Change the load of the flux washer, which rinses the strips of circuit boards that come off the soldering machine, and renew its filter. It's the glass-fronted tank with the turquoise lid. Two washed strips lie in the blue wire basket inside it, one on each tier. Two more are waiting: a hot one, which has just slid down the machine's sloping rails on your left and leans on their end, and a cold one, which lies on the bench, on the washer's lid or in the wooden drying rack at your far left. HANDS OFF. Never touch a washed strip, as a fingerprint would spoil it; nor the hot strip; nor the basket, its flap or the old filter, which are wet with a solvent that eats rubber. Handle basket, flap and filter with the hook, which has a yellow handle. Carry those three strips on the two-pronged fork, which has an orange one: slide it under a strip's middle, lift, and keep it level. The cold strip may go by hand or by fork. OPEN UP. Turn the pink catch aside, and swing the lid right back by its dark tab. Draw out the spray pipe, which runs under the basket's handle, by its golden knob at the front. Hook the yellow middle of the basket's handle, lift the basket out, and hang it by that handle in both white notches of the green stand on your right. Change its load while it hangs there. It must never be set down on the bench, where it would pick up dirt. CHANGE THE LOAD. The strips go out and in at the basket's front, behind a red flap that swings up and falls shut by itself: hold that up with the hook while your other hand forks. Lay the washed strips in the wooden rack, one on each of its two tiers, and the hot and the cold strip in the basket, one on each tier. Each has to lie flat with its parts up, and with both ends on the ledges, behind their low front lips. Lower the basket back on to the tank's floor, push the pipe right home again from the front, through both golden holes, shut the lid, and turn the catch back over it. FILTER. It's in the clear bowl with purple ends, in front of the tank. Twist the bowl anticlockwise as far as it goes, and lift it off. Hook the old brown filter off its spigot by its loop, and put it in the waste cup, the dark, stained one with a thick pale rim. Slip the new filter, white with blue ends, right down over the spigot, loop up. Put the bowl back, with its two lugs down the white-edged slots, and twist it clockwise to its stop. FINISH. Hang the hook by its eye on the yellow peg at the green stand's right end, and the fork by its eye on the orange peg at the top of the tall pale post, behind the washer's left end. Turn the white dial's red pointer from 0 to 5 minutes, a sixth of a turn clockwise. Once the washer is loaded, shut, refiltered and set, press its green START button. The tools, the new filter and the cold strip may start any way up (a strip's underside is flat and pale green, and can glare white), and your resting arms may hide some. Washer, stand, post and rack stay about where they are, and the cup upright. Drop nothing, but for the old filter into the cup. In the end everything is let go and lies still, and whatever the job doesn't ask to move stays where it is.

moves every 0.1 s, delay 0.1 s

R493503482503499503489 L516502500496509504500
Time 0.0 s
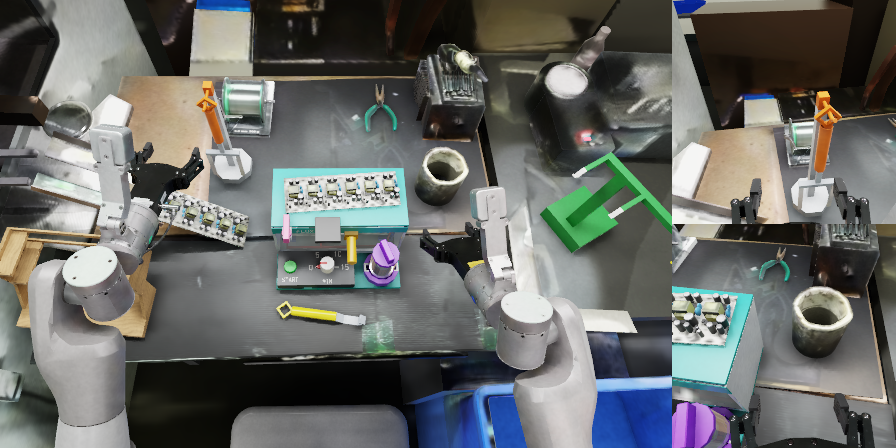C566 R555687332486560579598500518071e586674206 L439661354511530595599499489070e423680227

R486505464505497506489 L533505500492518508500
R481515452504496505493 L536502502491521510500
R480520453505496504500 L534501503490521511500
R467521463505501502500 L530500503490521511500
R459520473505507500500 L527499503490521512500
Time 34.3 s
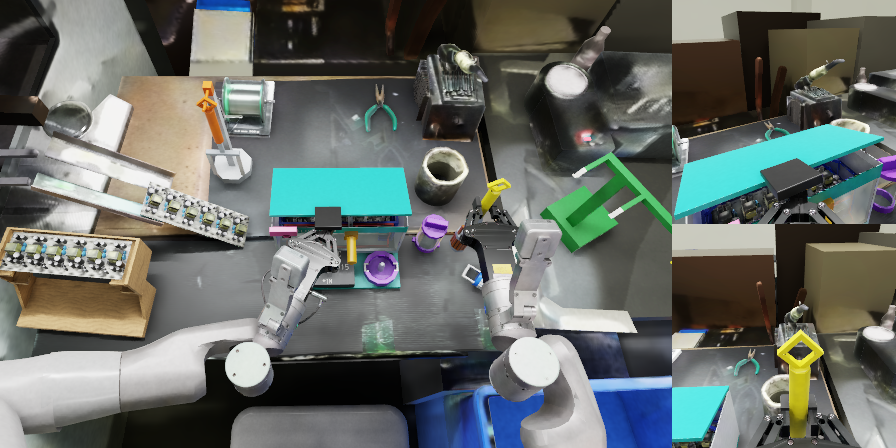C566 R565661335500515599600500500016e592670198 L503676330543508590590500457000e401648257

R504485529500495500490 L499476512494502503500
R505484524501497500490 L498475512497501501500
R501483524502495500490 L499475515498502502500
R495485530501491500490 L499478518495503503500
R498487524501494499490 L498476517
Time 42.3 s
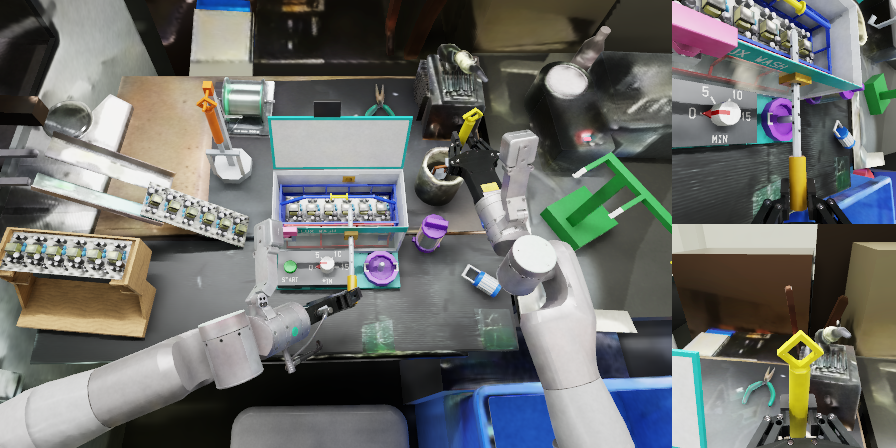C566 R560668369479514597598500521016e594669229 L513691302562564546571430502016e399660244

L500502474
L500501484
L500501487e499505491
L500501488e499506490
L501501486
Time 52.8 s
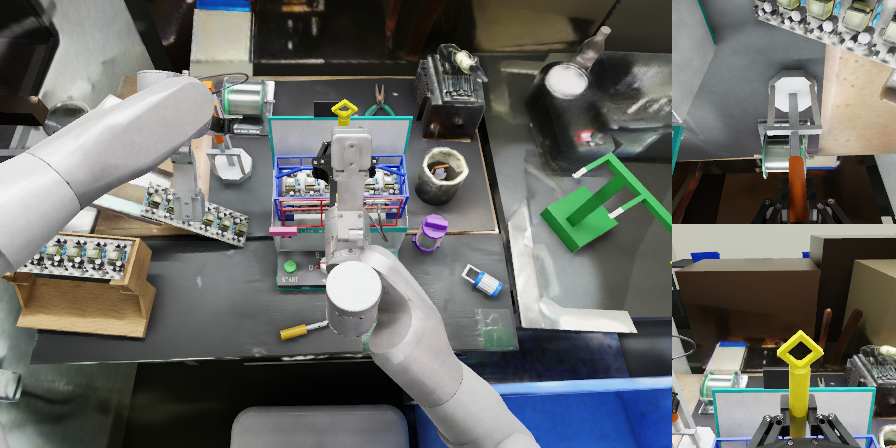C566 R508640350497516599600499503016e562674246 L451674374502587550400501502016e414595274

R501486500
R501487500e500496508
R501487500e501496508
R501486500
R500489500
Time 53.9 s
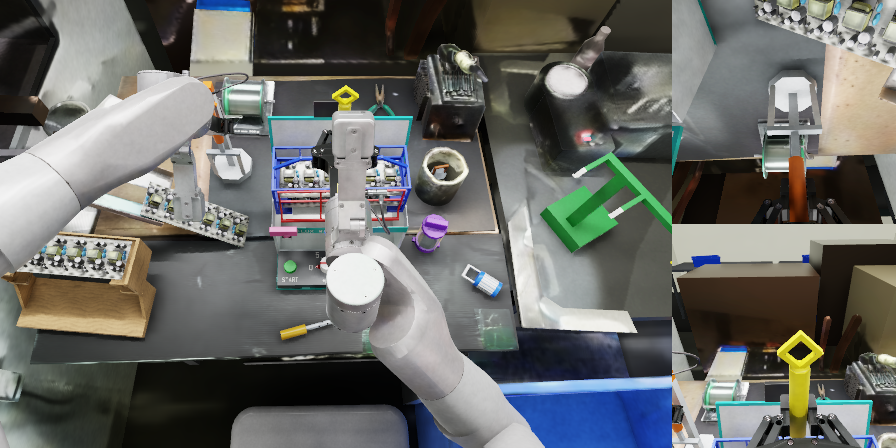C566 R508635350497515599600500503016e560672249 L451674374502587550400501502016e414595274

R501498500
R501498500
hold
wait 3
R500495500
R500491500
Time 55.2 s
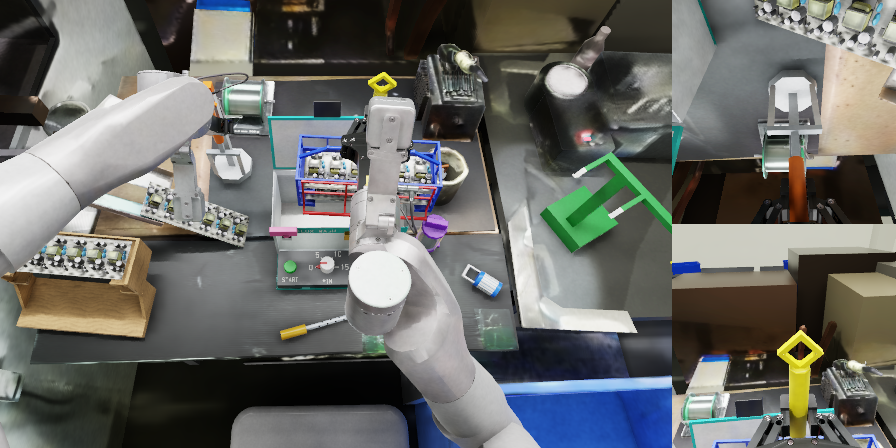C566 R520625347507514599600500493016e559672249 L451674374502587550400501502016e414595274

R527498491500507500490
R531500491500507500490
R531501492499507500490
R531502493499508500490
R532504492500508500490
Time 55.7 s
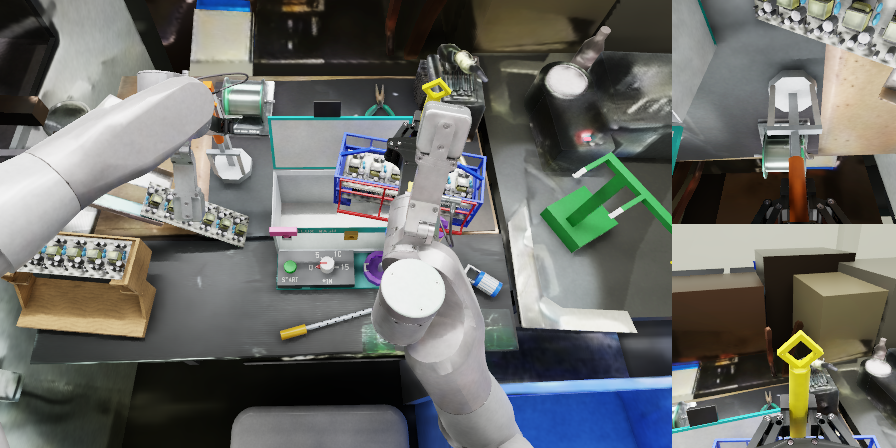C566 R536623344520515597598500480016e559674246 L451674374502587550400501502016e414595274

R529504493500507500490e499506487
R531505494499508500490e496506487
R532507494499508501490
R529506494499507500490
R531506493499508499490
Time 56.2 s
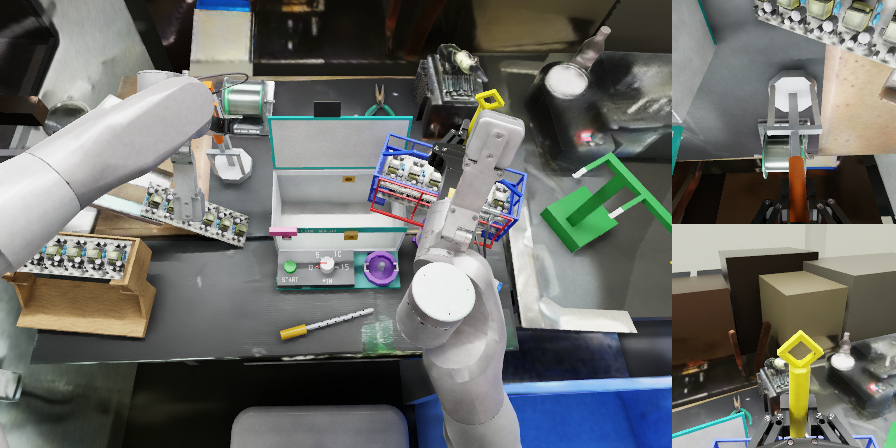C566 R551624341533515593594501466016e560676241 L451674374502587550400501502016e414595274

R534506492499510499490
R530506493500509500490e496504489
R528507490500509500490e493505486
R529511487499509501490
R527509488499509500490
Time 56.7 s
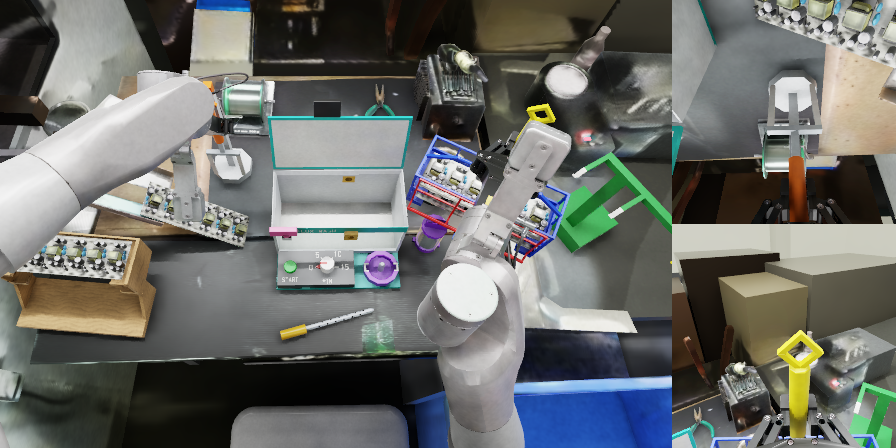C566 R569627336550514586586500450016e559678236 L451674374502587550400501502016e414595274

R527510487499511500490
R529513486500513500490e490504486
R522512490499509500490e488504487
R520517493498510501490
R525518493499513500490
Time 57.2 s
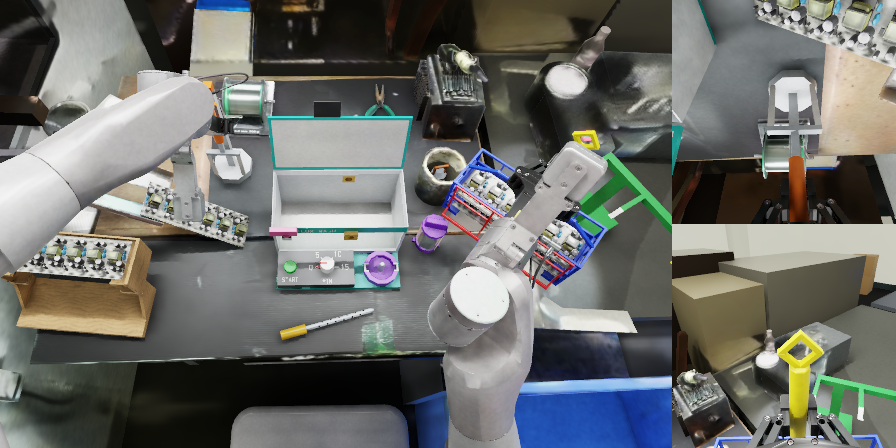C566 R582631330566514574575501433016e557679232 L451674374502587550400501502016e414595274

R516514497499509500490
R514513499499508500490e488500499
R516512500499509500490e485499501
R515516501498509501490
R508509502499505500490
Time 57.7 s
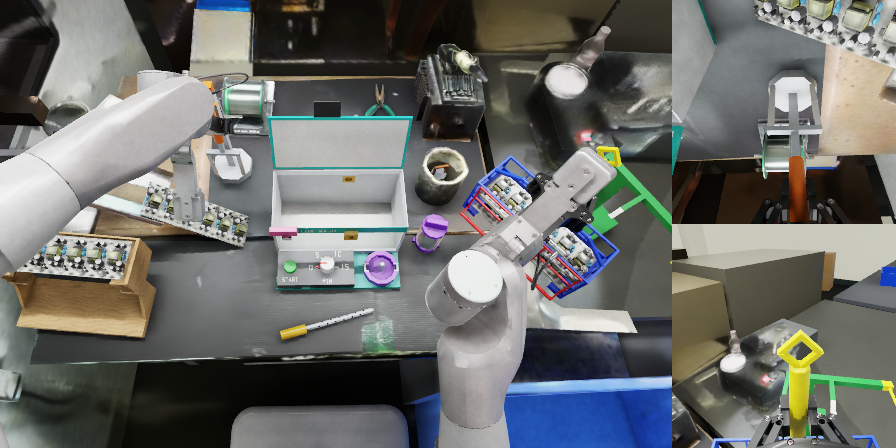C566 R591636329577515562563500422016e553679231 L451674374502587550400501502016e414595274

R507506502500504500490
R508506502500505500490
R508507502499505500490e491498504
R506506503500504500490e491498503
R504507502500504500490
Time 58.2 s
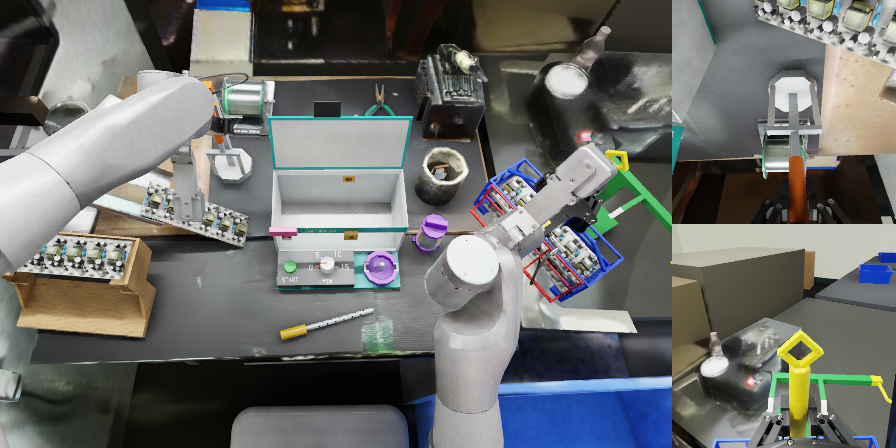C566 R596640330583515554555500416016e551678233 L451674374502587550400501502016e414595274

R504506502499503500490
R505505502499503500490
R505504502500503500490
R502502501
hold
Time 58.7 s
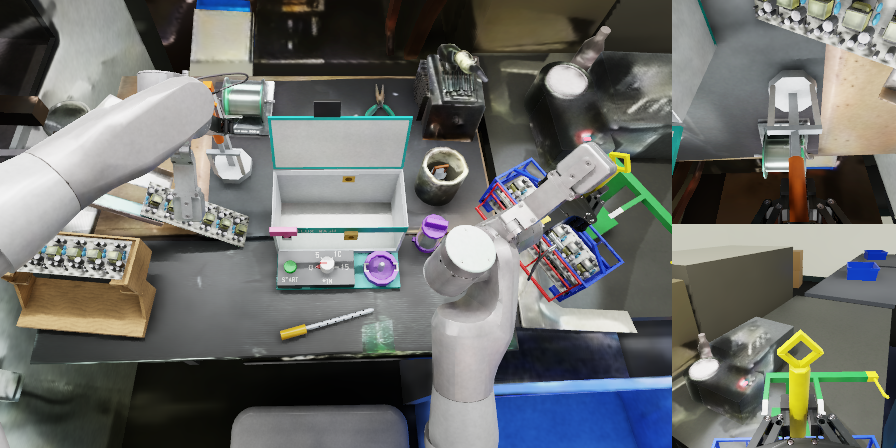C566 R598642330585515550551500414016e549678234 L451674374502587550400501502016e414595274

hold
hold
hold
R508500505
R517499510
R523498512
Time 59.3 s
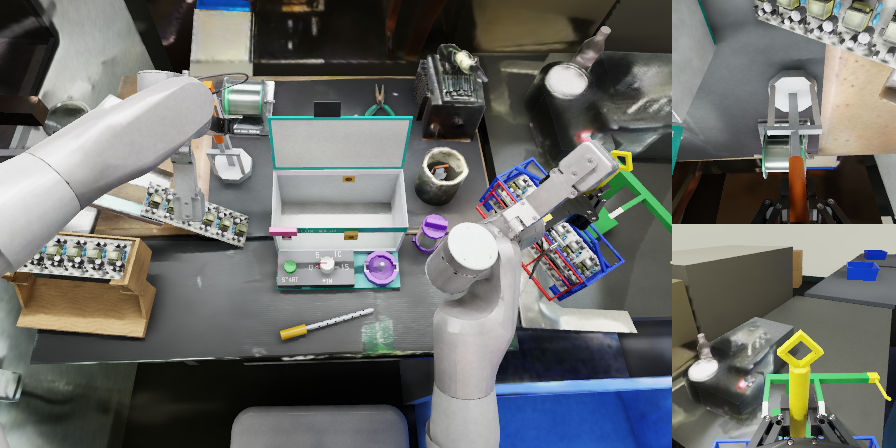C566 R599642332585515550551500414016e550678235 L451674374502587550400501502016e414595274

R524497511
R521496510
R519495510
R518497510
R517498509
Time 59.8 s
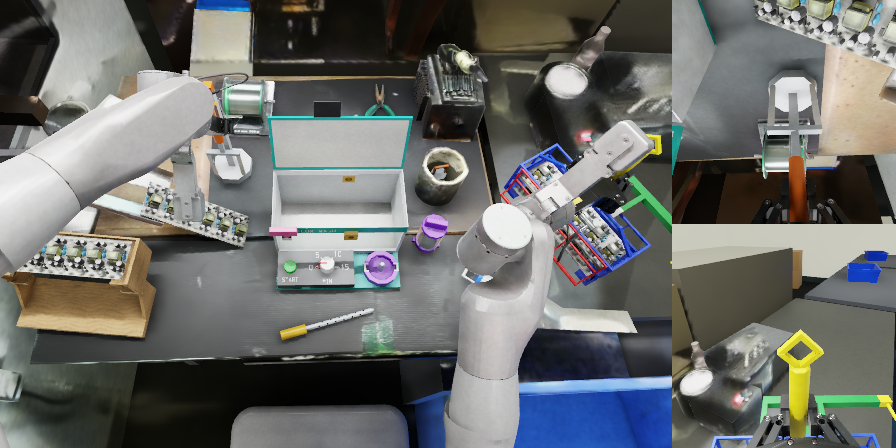C566 R610640337585515550551500414016e555676240 L451674374502587550400501502016e414595274

R511499506
R505503503
R501509501
R500512500
R500511500
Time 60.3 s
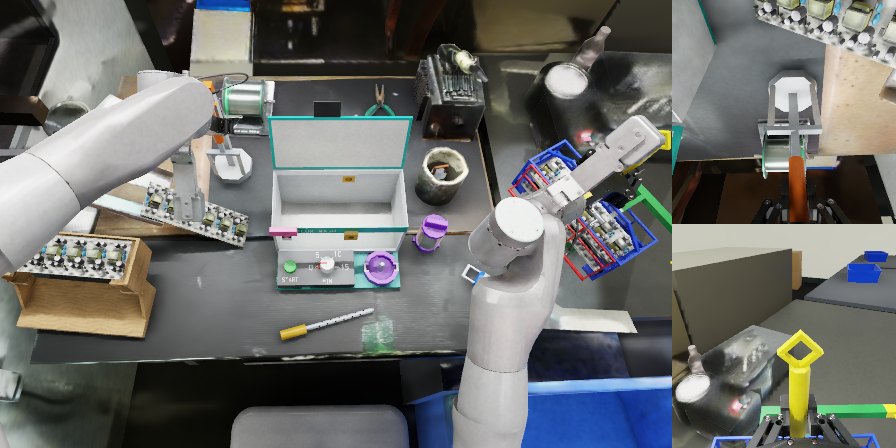C566 R613642339585515550550500414016e557676241 L451674374502587550400501502016e414595274

R500509501
R500508501
R499508501
R499510501
R499509501
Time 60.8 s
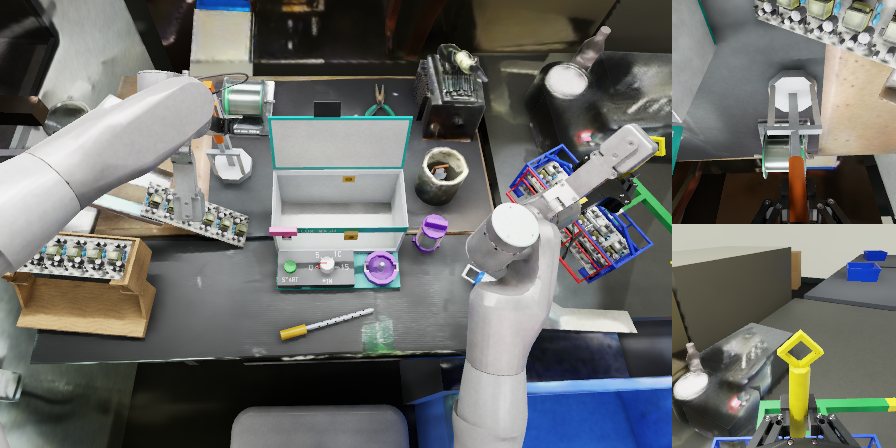C566 R613645339586514550550501413016e558677239 L451674374502587550400501502016e414595274

R499506501
R499503501
R499503501
R499503501
R499503501
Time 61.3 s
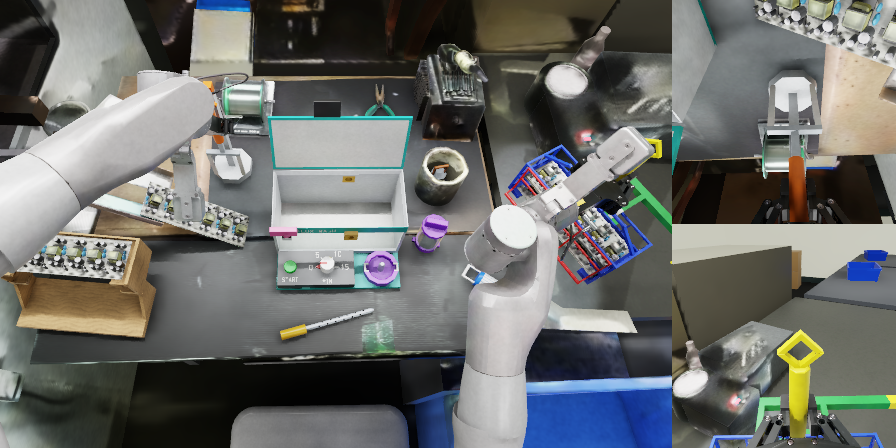C566 R613646339585514550550500414016e558677238 L451674374502587550400501502016e414595274

hold
hold
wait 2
R495500497500500499490 L500500498
R490500494 L500498497
R487500492 L500499494
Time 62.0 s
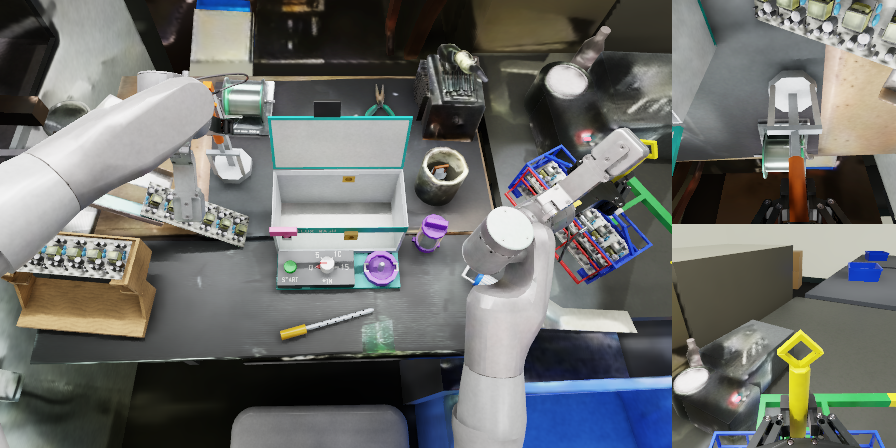C566 R611647338585514550551499414016e557677238 L451674373502587550400501502016e414595274

R486500492 L500500492
R490496494 L500500494500500500514
R494492496 L500500498500500500509
R489492492 L500494500498500500507
R481494489 L500486501497500500500
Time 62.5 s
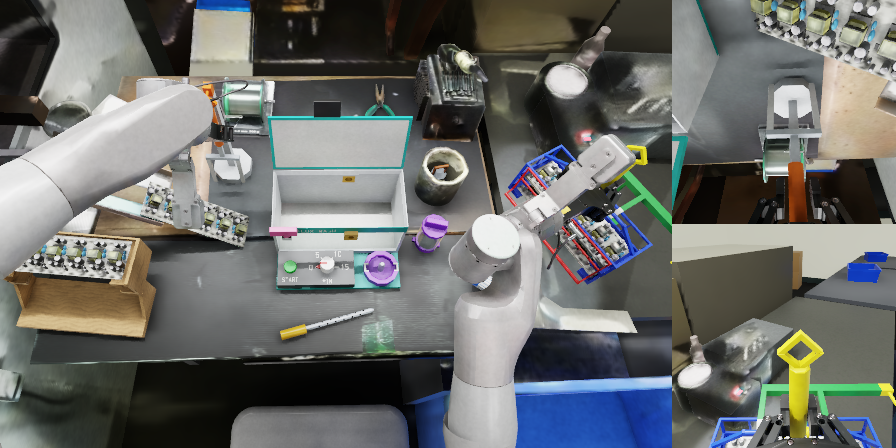C566 R607645335585514550551499414016e555678235 L451675370501588548400501502024e413594273

R477497488 L501481504497500500500
R478498488 L501479504497500500500
R487511484501498498490 L501485504499500500476
R496524480503496496490 L501491504501500500476
R502528479502496495490 L502496503501500500486
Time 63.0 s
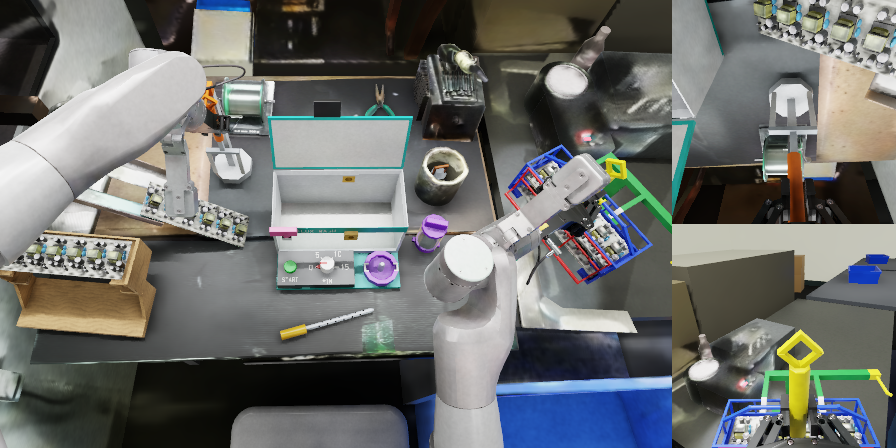C566 R598646329585511552552501415016e552679228 L451670370501590543400501502007e415593274

R502529479502496494490 L502496503
R501530478502496494490 L501496502
R501529479501497494490 L501497501
R501528479502497494490 L501497501
R501528480502496494490
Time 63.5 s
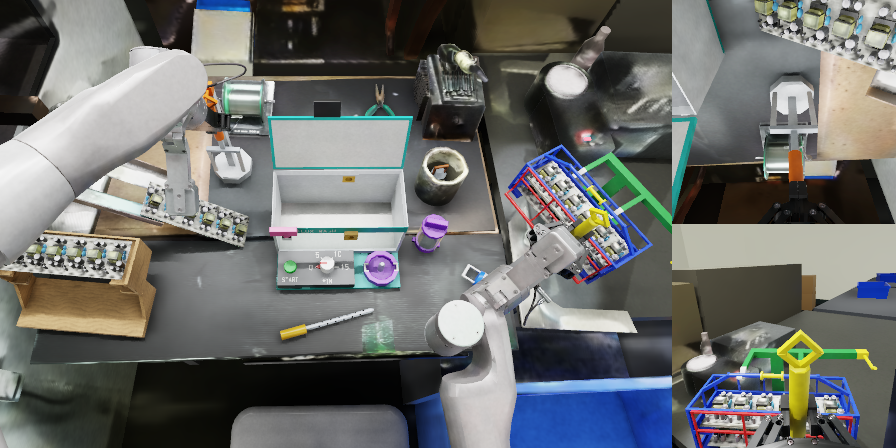C566 R599659319581500558558502419016e562681207 L451669371501590543400500502000e416592274

R501528481501496495490
R501517488500498497490e501495480
R501514491500499497490e498496485
R502513490501499498490
R502514490500499498490
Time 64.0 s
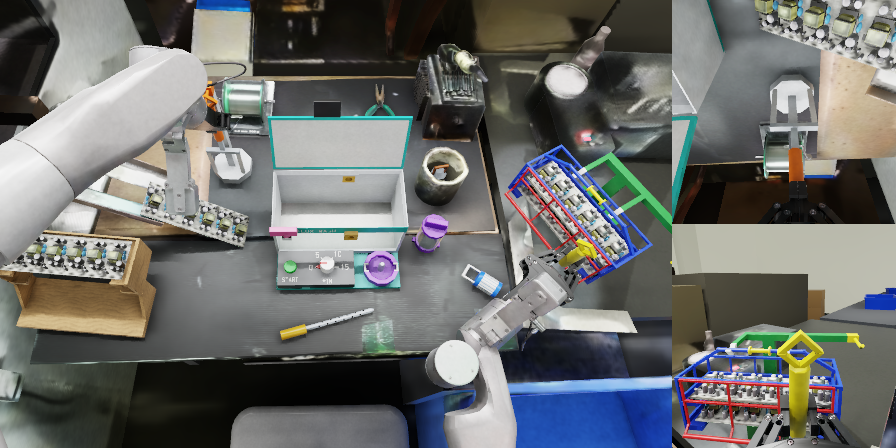C566 R599668313578493562562501422016e566678195 L451669371501590543400501502000e416592274

R502510491501499498490
R501508493
R501507495500499498490
R501506496
R501506495500499498490e497498494
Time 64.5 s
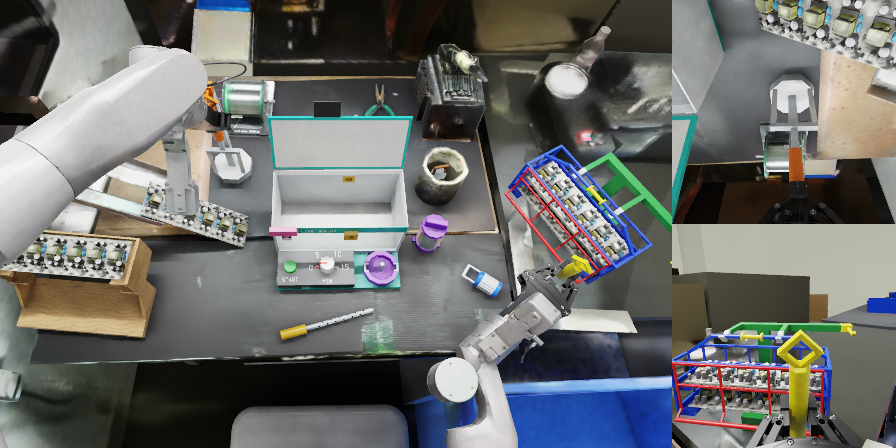C566 R600673310577490563564500423016e568676191 L451669371501590544400501502000e416592274

R500506495e496498494
R502506495
R501502498
hold
R501499499
